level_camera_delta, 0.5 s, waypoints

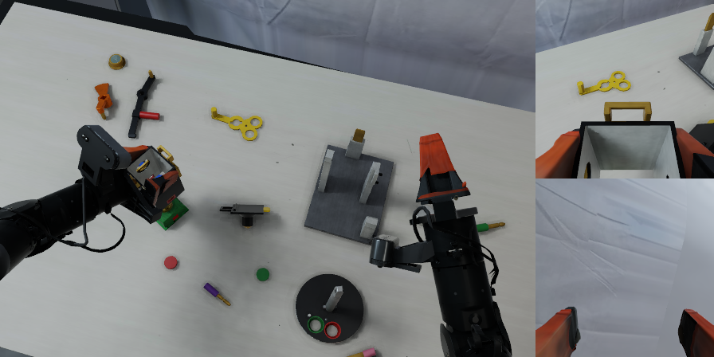R 192 528 282, -17 -31 93, -34 -87 -35, 70. L -177 732 366, 61 48 63, 72 -1 -69, 58. Camera 895, 0 91 42, 100 0 0

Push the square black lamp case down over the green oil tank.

R500500500500500500499 L498514497498502503459
